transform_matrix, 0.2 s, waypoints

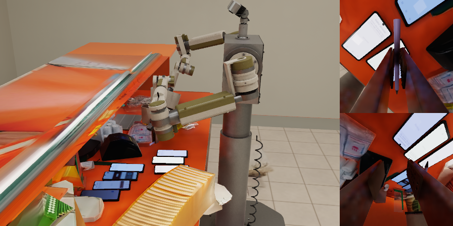R 389 -34 173, 25 31 -92, -75 66 1, 35. L 389 114 131, 1 0 -100, 89 -46 0, 7. Camera 98 1766 884, 12 -93 -34, -99 -13 0
right matrix: -0.607 -0.754 0.252 0.389 -0.688 0.657 0.308 -0.034 -0.398 0.014 -0.917 0.173; gripper: 0.035
left matrix: 0.459 0.889 0.005 0.389 0.889 -0.459 0.000 0.114 0.002 0.005 -1.000 0.131; gripper: 0.007

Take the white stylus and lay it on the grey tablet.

right matrix: -0.487 -0.835 0.257 0.371 -0.730 0.551 0.405 0.010 -0.479 0.009 -0.878 0.171; gripper: 0.034
left matrix: 0.459 0.888 0.006 0.389 0.888 -0.459 -0.001 0.114 0.002 0.006 -1.000 0.131; gripper: 0.000
